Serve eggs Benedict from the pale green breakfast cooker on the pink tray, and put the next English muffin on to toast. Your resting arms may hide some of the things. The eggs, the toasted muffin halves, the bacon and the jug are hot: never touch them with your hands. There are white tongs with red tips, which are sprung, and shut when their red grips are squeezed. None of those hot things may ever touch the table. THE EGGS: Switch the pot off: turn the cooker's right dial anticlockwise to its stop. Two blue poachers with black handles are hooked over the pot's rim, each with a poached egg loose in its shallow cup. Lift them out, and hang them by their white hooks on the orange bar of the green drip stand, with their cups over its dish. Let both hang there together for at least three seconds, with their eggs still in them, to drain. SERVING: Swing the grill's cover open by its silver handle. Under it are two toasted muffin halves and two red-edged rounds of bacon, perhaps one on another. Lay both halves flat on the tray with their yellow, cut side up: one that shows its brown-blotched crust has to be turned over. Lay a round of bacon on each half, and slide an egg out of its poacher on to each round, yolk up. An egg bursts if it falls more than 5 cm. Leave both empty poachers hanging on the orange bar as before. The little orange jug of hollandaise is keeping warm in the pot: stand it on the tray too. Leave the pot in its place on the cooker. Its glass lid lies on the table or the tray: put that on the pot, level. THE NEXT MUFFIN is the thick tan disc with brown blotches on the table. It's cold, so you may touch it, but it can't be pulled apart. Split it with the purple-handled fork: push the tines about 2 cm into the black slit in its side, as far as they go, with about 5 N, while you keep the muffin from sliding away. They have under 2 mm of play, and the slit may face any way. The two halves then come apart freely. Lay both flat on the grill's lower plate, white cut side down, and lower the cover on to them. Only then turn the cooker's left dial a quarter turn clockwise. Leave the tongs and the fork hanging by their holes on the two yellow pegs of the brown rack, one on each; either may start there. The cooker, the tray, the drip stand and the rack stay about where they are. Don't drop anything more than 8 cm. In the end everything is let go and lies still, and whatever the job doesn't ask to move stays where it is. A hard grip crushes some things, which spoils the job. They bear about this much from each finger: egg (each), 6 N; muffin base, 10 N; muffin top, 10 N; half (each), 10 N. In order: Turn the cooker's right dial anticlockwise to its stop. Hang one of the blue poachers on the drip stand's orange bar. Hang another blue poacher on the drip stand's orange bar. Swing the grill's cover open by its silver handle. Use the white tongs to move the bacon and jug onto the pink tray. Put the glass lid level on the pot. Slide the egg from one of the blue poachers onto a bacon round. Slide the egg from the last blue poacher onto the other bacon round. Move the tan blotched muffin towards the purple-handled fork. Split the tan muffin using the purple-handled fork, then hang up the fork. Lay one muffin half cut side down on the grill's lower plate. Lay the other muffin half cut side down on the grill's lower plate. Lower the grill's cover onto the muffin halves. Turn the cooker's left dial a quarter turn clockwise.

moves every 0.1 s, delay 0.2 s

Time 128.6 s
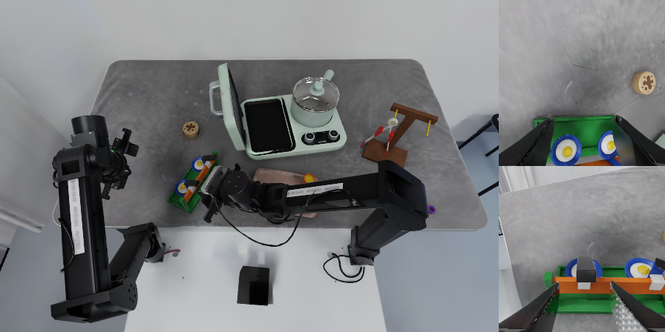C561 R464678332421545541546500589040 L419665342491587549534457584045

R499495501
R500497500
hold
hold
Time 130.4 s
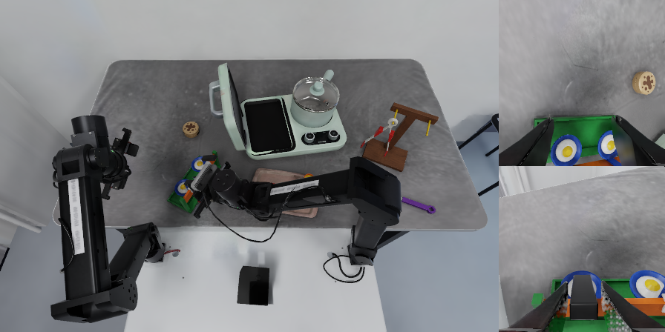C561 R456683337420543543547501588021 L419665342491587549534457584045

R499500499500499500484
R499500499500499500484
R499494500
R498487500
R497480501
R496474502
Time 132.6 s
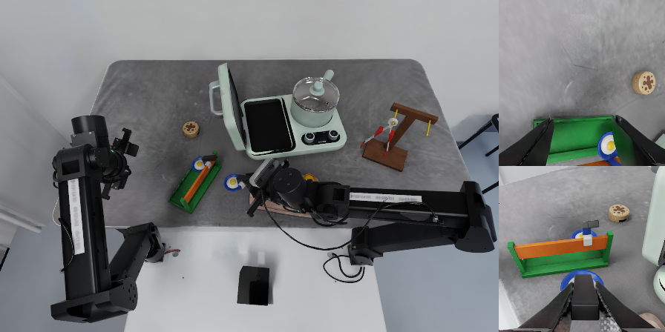C561 R500670333430547554562501579017 L419665342491587549534457584045

R557516490499505498490
R555517492499504498490
R546516495499503498490
R538516498499503498490
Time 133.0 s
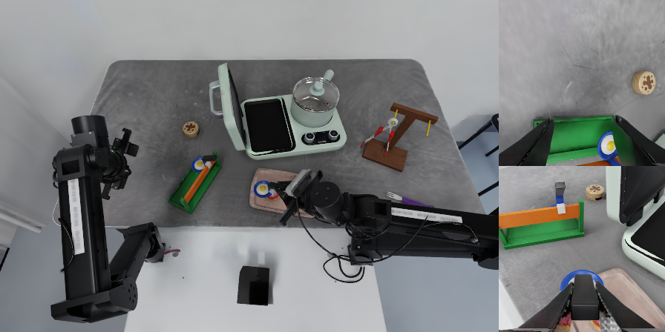C561 R519675329433548557565501576017 L419665342491587549534457584045

R521510499
R509505499
hold
hold
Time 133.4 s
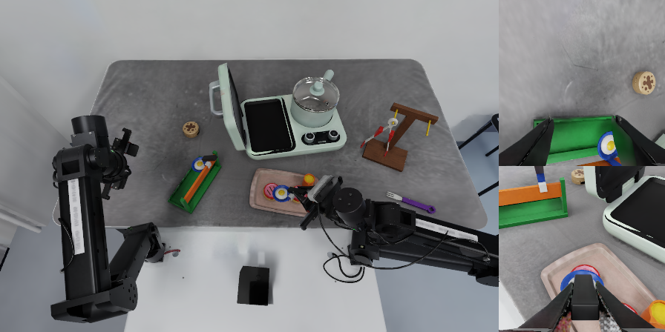C561 R530679328436550558568501574017 L419665342491587549534457584045

hold
hold
hold
hold
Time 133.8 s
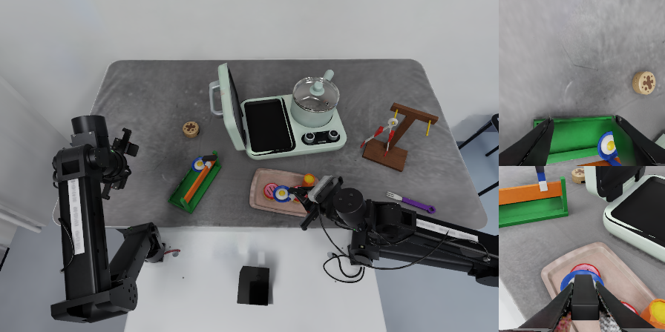C561 R531679328436550558568501574017 L419665342491587549534457584045

hold
hold
R496501505495500494490
R491503509490500488490
R486503511486499484490
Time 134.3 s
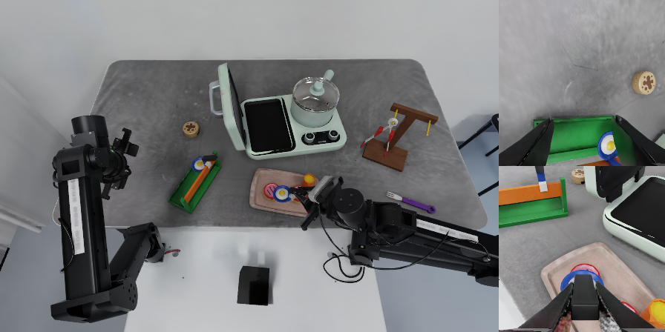C561 R531679328437551558568501573017 L419665342491587549534457584045

R485504510484498483490
R485504511483498482490
R485505510482498481490
R485505510483498482490
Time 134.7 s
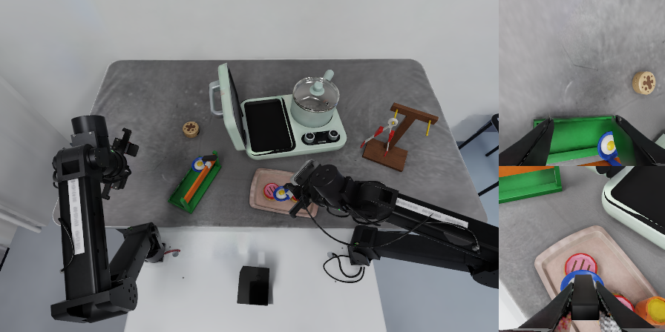C561 R526680334452575546569499573017 L419665342491587549534457584045

R486505509483499483490
R490504507486499486490
R493504505489499489490
R496503502492500492490
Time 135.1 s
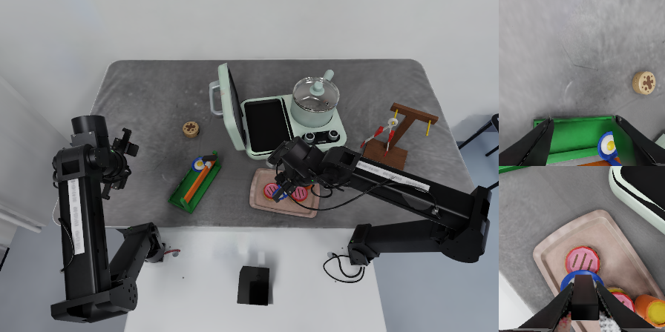C561 R519681339469591529568500573017 L419665342491587549534457584045

R497502501493500494490
R498502500494500495490
R499502500495500496490
R499502500496500496490
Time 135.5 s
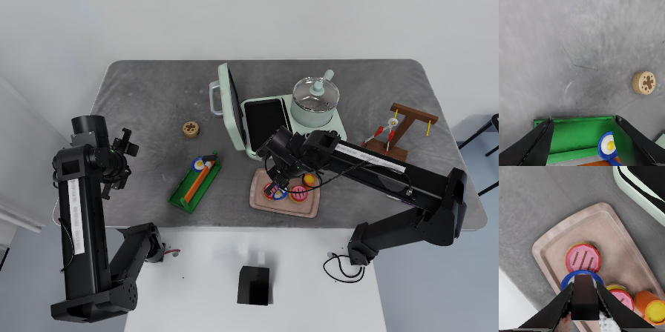C561 R518682340477595522568500574017 L419665342491587549534457584045

R498502500496500496490
R498502501496500496490
R499502500495500496490
R499502500495500496490
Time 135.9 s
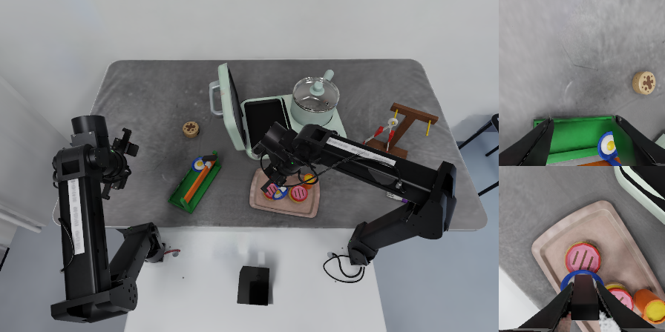C561 R517682341481596519568499574017 L419665342491587549534457584045

R499503500495500496490
R499503500496500496490
R499502500496500496490
R498502501495500496490
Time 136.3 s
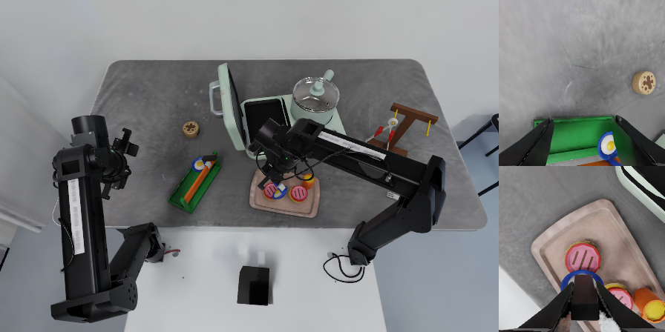C561 R516682342484598515568499573017 L419665342491587549534457584045

R498503501494500495490
R497503501492500493490
R497503501491499491490
R501502499491500491490
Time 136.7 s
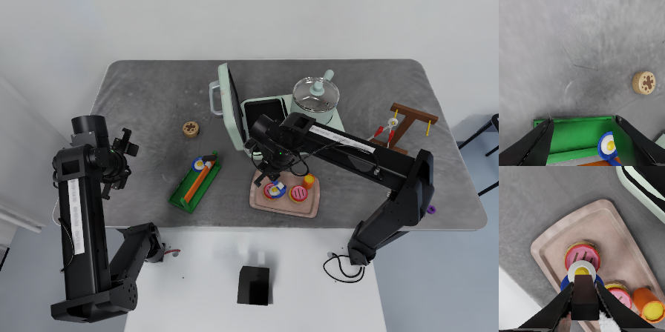C561 R514682344489599511568499573017 L419665342491587549534457584045

R505501495491500492490
R510497491495500496490
R513496488498500499490
R515493485503500505490
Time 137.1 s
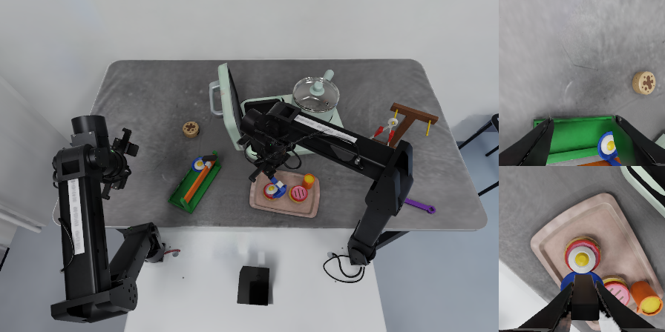C561 R514682344497600504568499574017 L419665342491587549534457584045

R516492484506500508490
R515491486509500510490
R514491488509501511490
R508496493505501507490
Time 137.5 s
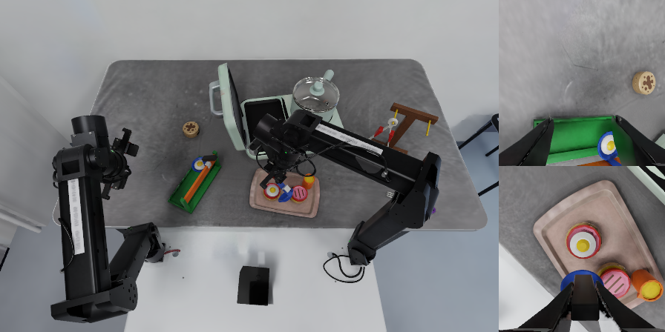C561 R520678338487598512567500575017 L419665342491587549534457584045

R502499498
R499503500
R500503499
R500502499
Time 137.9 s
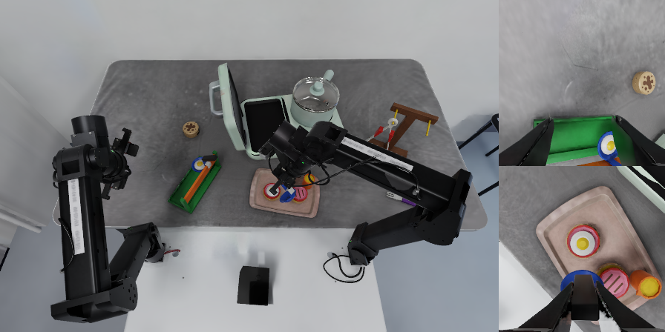C561 R522676336480596517567500574017 L419665342491587549534457584045

R501502499
hold
hold
hold
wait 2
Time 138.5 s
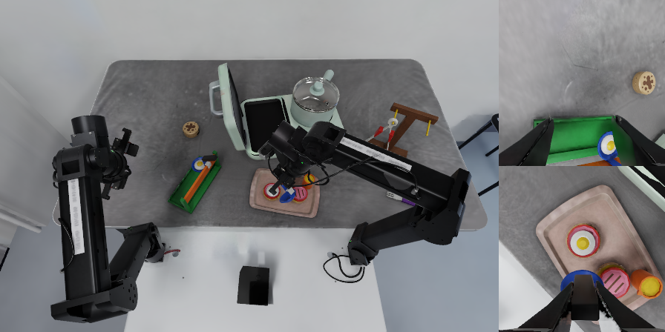C561 R522677336481597517567500574017 L419665342491587549534457584045

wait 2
R487494497504499506490
R475488493508498512490
R461486490513497519490
R456487490516496523490
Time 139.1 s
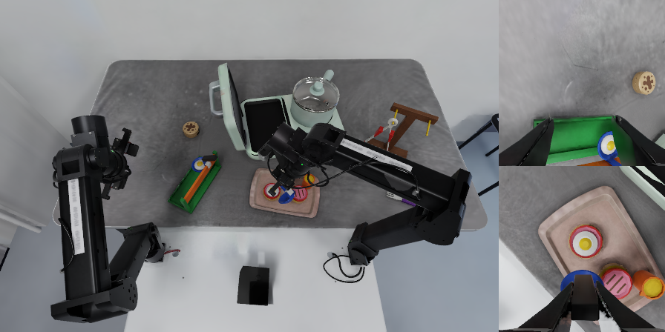C561 R518675334475595520566501575017 L419665342491587549534457584045

R449490491518497526490
R445490494519498527490
R443488498519498527490
R444483500518498527490
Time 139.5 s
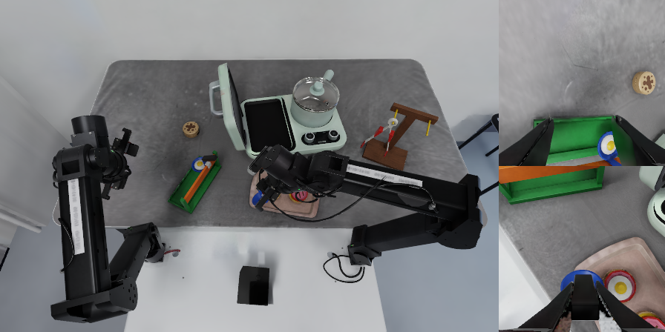C561 R504674330453582533560502580017 L419665342491587549534457584045

R447479500518495527490
R451477499517492526490
R457477498515492522490
R461477495513492519490
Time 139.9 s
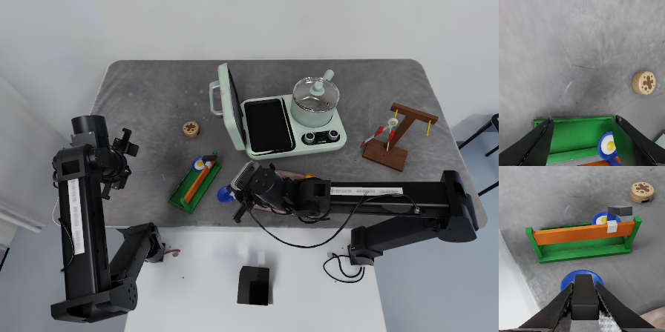C561 R485672328430556544555503584017 L419665342491587549534457584045

R476483496508495512490
R490488498504497507490
R497492500502499504490
R498494500
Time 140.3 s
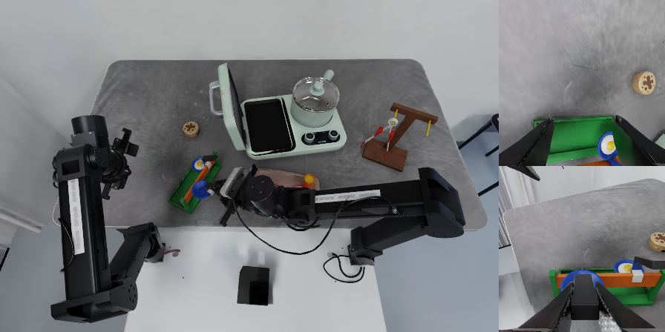C561 R474668327418537544548501588017 L419665342491587549534457584045

R498494500
R498494500
R499496500
R499497500
